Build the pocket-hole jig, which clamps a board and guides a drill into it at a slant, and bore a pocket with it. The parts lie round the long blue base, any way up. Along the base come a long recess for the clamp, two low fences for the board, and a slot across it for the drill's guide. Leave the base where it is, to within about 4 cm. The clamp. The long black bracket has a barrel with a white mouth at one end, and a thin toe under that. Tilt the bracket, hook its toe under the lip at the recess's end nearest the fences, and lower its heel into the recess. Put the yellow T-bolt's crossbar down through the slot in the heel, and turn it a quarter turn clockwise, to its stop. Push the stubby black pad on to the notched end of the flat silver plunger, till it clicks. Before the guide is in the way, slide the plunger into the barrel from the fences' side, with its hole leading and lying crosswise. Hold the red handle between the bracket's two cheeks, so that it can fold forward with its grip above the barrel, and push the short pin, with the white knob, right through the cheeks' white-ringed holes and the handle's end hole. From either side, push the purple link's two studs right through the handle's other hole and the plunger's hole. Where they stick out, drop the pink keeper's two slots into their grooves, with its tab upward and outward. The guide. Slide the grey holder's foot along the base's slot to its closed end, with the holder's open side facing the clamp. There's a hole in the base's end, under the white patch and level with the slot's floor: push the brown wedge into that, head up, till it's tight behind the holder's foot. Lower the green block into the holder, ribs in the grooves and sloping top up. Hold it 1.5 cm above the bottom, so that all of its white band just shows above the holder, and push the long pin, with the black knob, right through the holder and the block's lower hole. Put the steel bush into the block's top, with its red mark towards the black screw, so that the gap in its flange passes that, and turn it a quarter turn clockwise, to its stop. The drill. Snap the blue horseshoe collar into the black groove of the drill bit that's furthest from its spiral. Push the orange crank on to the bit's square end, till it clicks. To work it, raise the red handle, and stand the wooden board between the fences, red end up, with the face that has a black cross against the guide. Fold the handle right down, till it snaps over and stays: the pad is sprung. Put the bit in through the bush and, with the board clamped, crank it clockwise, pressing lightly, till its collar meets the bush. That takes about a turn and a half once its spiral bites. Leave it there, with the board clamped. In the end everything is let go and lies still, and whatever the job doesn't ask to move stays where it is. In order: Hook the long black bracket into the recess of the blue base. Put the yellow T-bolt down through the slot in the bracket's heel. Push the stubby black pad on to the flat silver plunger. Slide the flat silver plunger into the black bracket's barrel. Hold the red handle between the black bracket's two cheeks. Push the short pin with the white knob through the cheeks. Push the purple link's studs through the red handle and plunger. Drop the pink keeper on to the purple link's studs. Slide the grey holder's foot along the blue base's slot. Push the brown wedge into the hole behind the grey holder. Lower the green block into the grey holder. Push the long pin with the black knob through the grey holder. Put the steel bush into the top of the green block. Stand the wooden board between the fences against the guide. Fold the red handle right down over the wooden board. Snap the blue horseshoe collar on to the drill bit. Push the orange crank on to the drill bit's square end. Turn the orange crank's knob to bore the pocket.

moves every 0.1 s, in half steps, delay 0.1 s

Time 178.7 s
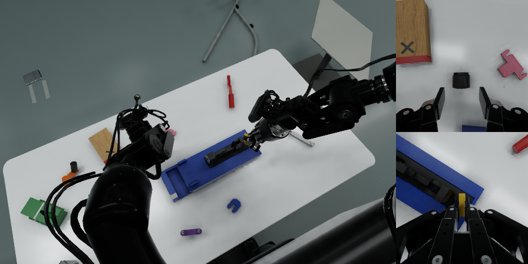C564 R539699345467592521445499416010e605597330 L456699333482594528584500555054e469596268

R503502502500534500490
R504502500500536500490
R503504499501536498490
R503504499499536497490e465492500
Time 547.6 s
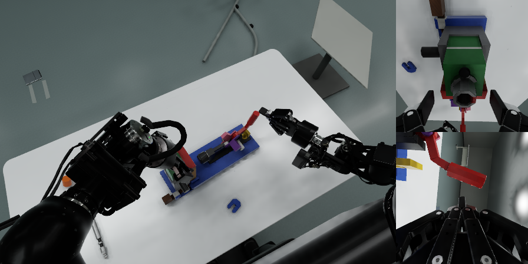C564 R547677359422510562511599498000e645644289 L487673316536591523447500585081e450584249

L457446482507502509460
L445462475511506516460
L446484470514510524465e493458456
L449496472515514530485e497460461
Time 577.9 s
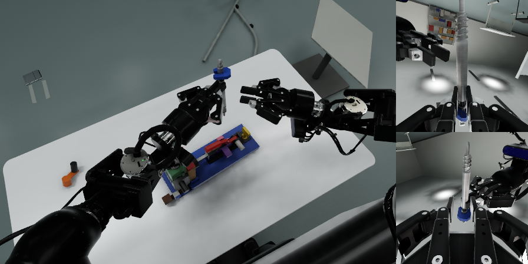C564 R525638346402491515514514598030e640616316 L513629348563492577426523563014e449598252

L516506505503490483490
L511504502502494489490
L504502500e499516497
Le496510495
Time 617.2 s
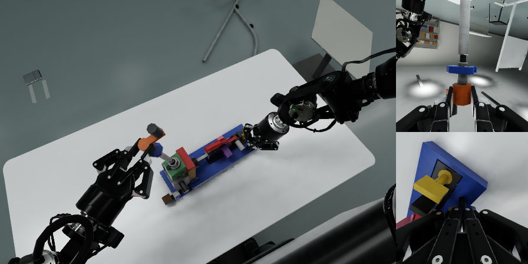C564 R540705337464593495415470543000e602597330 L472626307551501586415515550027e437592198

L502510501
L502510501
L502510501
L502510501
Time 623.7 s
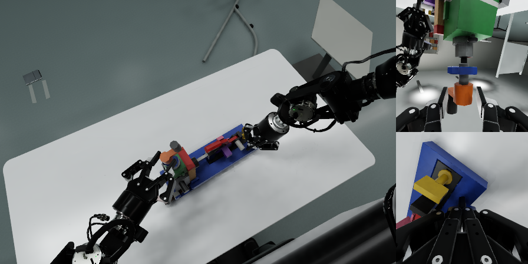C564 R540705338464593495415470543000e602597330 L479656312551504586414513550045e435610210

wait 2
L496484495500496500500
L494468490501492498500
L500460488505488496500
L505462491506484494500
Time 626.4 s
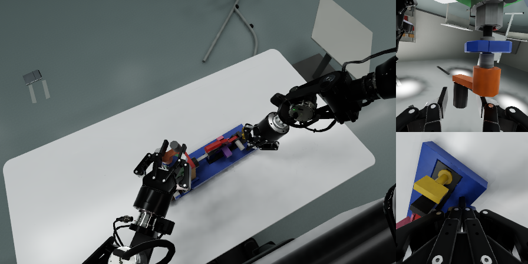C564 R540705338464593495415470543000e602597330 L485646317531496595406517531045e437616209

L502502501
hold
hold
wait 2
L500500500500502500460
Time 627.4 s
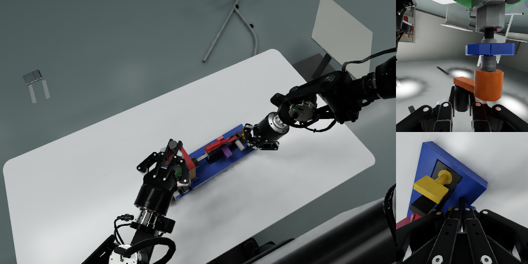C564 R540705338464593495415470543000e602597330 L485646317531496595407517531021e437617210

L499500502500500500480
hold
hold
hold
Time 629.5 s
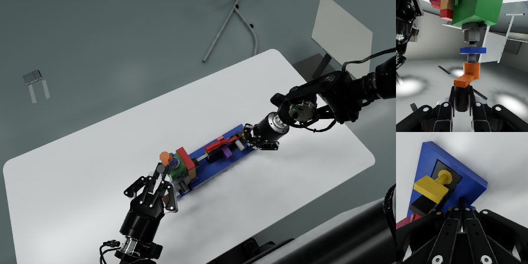C564 R540705338464593495415470543000e602597330 L477651304532495595407518532020e437613199

L471510510e505512491
L477508512e506514490
L482508508
L491504504
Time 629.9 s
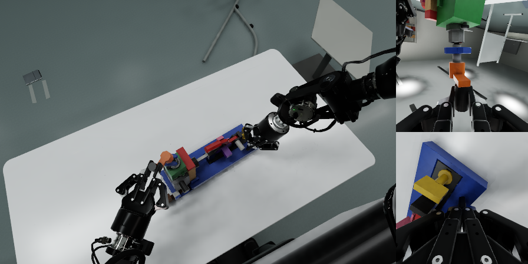C564 R540705338464593495415470543000e602597330 L472652306531496595407517532020e438615198

L491504507
L491504511
L490504513
L491504511
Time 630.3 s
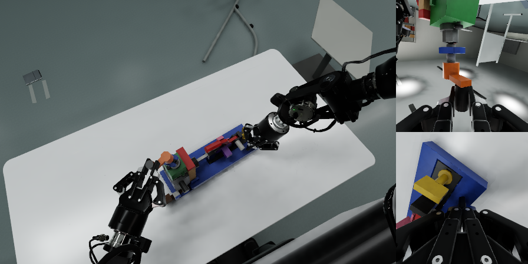C564 R540705338464593495415470543000e602597330 L470653308531496595407517531020e438616199

L494504506e503512495
L496504502e504510493
L498504499
hold
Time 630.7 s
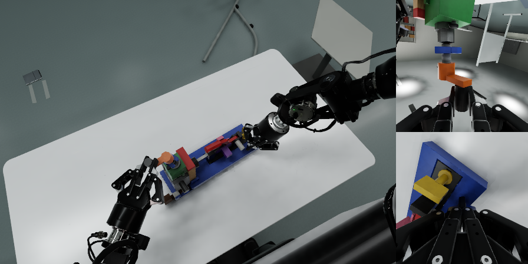C564 R540705338464593495415470543000e602597330 L470653309531496595407517532020e438617199

hold
hold
L494502510
L492502521
L494500529
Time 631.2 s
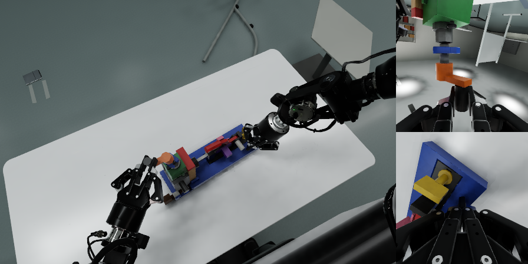C564 R540705338464593495415470543000e602597330 L469653311531496595407517531020e438618200

L496500530
L502498529
L506496529
L511494528
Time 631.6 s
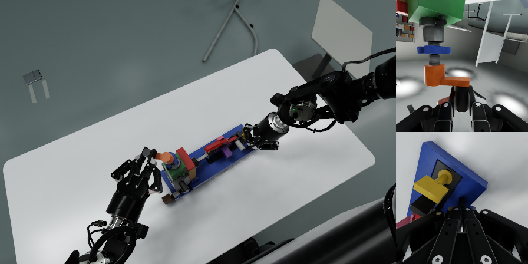C564 R540705338464593495415470543000e602597330 L469652316531496595407518531020e438620203

L515494525
L521494524
L524492521
L529492515
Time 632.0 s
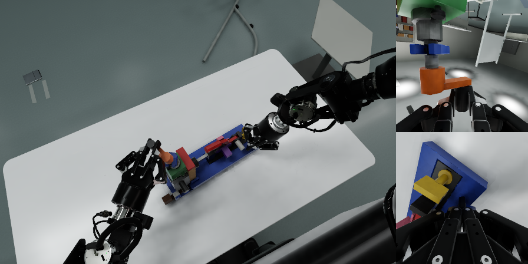C564 R540705338464593495415470543000e602597330 L472651321531496595407517531020e439622206

L529494510
L531494507
L530494504
L533494499
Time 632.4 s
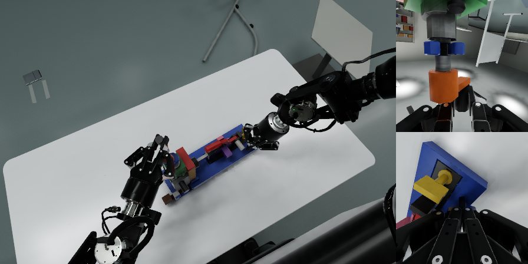C564 R540705338464593495415470543000e602597330 L477650323531496595406517531020e439623208

L532494493
L530496488
L527498486
L522498483
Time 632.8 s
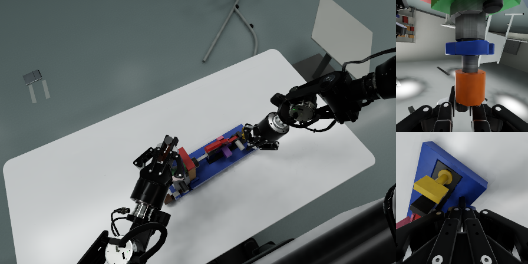C564 R540705338464593495415470543000e602597330 L483649321531496595407517531020e439623208

L517500482
L514500485
L508500491
L506500490
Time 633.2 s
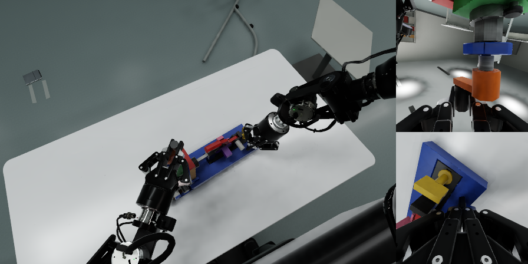C564 R540705338464593495415470543000e602597330 L486649319531496595407517531020e439624206

L507500488
L506502485e504504486
L506502485e505504484
L503502490
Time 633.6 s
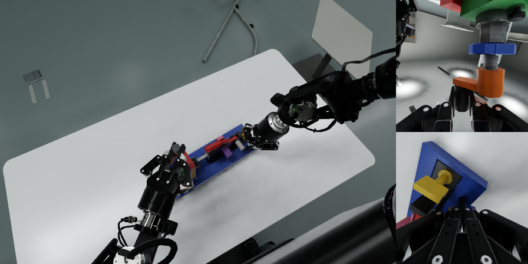C564 R540705338464593495415470543000e602597330 L487650316531496595407517531020e440624205

L500500496
hold
hold
hold
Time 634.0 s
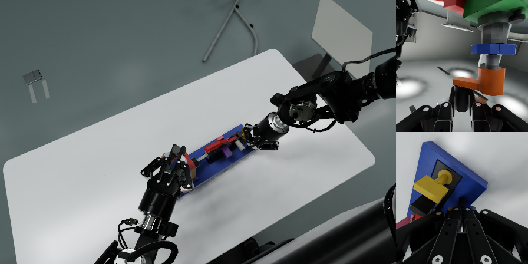C564 R540705338464593495415470543000e602597330 L487650316531496595407517531020e440624204

hold
L502502492
L503502488
L504504486
L501504487
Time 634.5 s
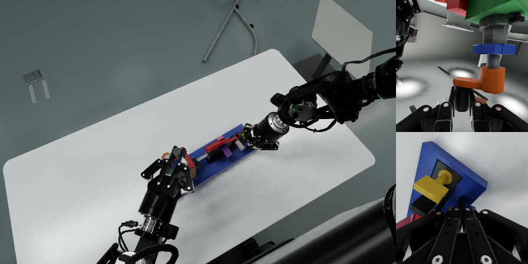C564 R540705338464593495415470543000e602597330 L487650314531496595407517531020e440624203

L499504486
L499504483
L499504490
L500502496
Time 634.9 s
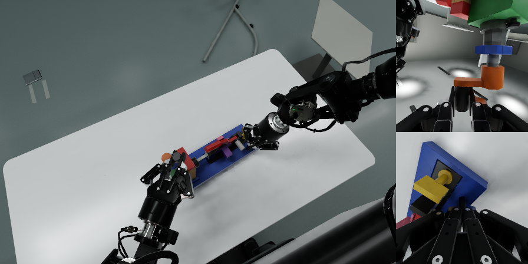C564 R540705338464593495415470543000e602597330 L487650311531496595407517531020e440623201

hold
hold
hold
hold
L499502495
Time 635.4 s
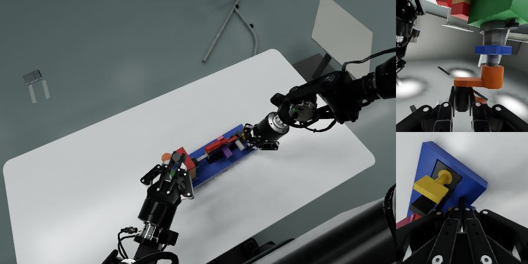C564 R540705338464593495415470543000e602597330 L487650311531496595407517531020e440623201

L495504488
L496502491
L498502496
hold
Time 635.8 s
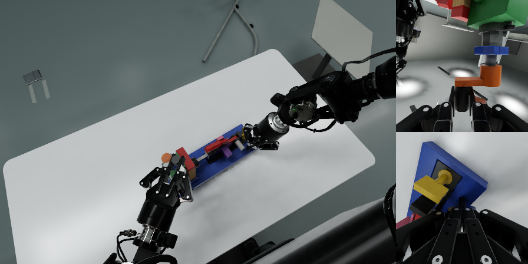C564 R540705338464593495415470543000e602597330 L487651310531496595407517531020e440622200

hold
hold
L496502495
L494502490
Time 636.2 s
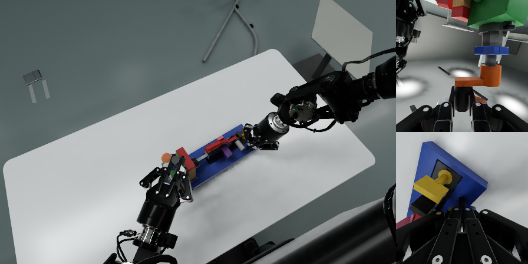C564 R540705338464593495415470543000e602597330 L486651309531496595407517532020e440622200

L495502492
L498502496
hold
hold
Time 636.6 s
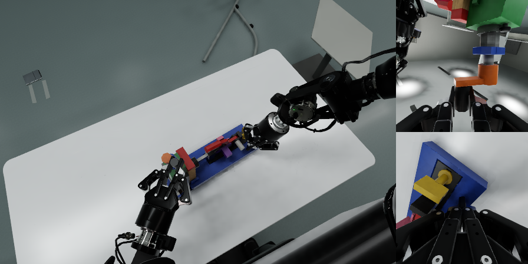C564 R540705338464593495415470543000e602597330 L486651308531496595407517531020e440621199

hold
L496502495
L492504490
L492502493
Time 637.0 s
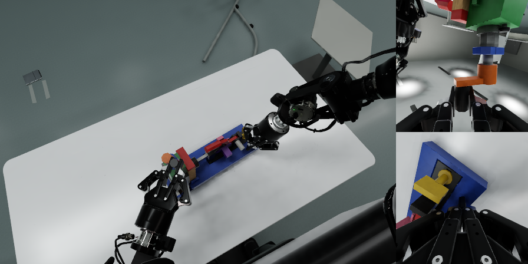C564 R540705338464593495415470543000e602597330 L485651307531496595407517532020e440621199

L497502498
hold
hold
hold
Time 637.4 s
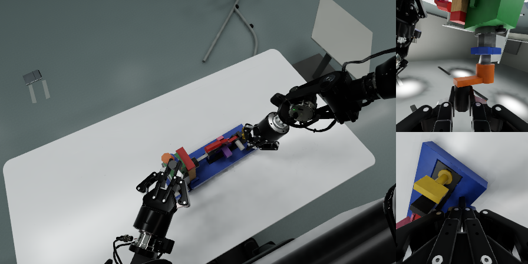C564 R540705338464593495415470543000e602597330 L485652307531496595407517532020e439620198

L495502497
L490504494
L486506492
L490504494
L495502497
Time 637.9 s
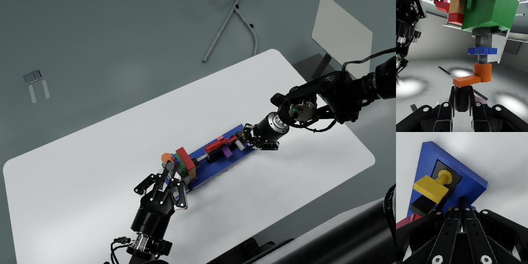C564 R540705338464593495415470543000e602597330 L483652306531496595407517532020e439620197

hold
hold
hold
L494502499
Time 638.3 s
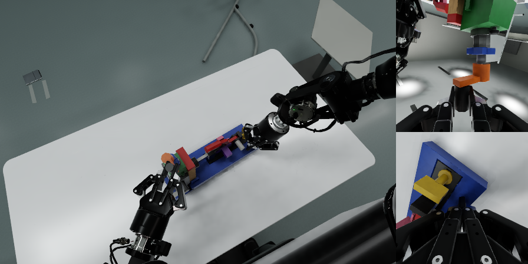C564 R540705338464593495415470543000e602597330 L483652305531496595407517532020e439619197

L489504496
L485504494
L490504497
L493502500
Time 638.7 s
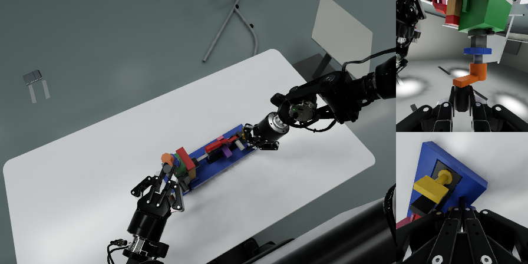C564 R540705338464593495415470543000e602597330 L481653304532496595407517532020e439619197

L497502501
L497502501
hold
hold
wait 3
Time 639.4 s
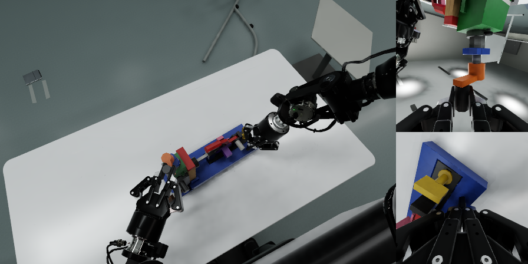C564 R540705338464593495415470543000e602597330 L481653304532496595407517532020e439618197

hold
L493502500
L487502499
L487504499
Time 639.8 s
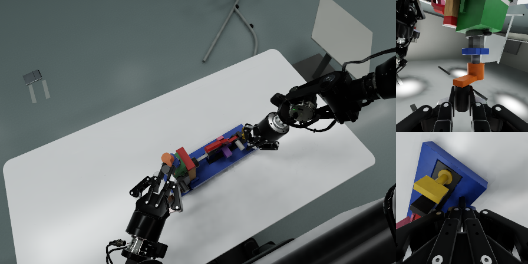C564 R540705338464593495415470543000e602597330 L480653304532496595407518532020e439618197

L491502499
hold
hold
hold
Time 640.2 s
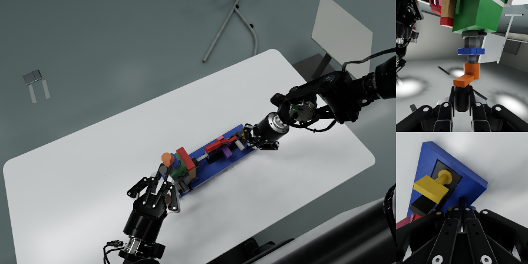C564 R540705338464593495415470543000e602597330 L479653304531496595407517532020e439618196

hold
L493502500
L488502500
L487502502
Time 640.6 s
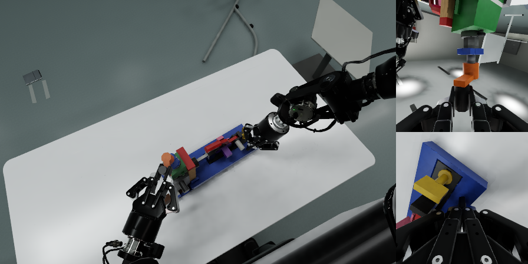C564 R540705338464593495415470543000e602597330 L478654304531496595407518532020e439618196

L493502500
hold
hold
hold
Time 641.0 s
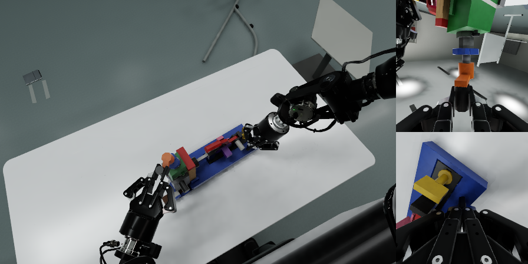C564 R540705338464593495415470543000e602597330 L477654304531496595407517532020e439618196

L496500502
L489502503
L486502504
L491502504
